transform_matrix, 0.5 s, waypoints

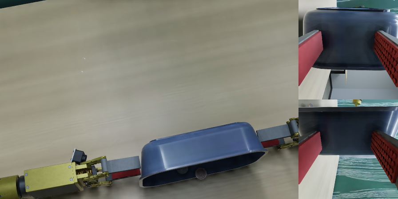R 368 -204 90, 4 100 -1, -2 1 100, 57. L 371 46 88, -4 -100 -1, -1 -1 100, 57. Camera 187 62 952, 34 -8 -94, -23 -97 0
right matrix: -0.999 -0.022 0.037 0.368 0.037 0.007 0.999 -0.204 -0.022 1.000 -0.007 0.090; gripper: 0.057
left matrix: 0.999 -0.012 -0.044 0.371 -0.044 -0.013 -0.999 0.046 0.012 1.000 -0.014 0.088; gripper: 0.057

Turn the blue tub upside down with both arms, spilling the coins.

right matrix: -0.970 -0.243 0.019 0.364 0.016 0.017 1.000 -0.203 -0.243 0.970 -0.012 0.096
left matrix: 0.969 -0.238 -0.062 0.367 -0.064 -0.002 -0.998 0.045 0.238 0.971 -0.017 0.093
